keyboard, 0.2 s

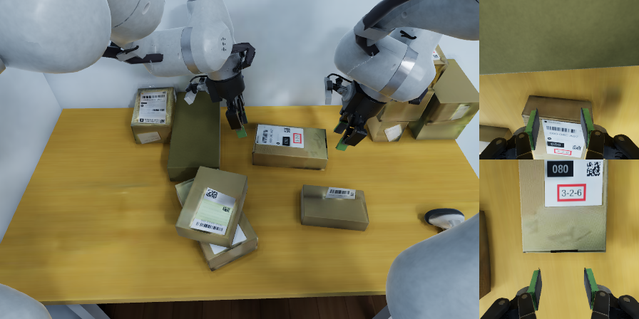R 274 643 626, -26 96 2, 9 0 100, 56. L 14 643 665, 25 96 -15, 8 13 99, 55. Camera 716, 1 76 65, 100 -1 0

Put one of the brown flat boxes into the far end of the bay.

R> a4 f19 w2 x1 L> d4 f20 x1
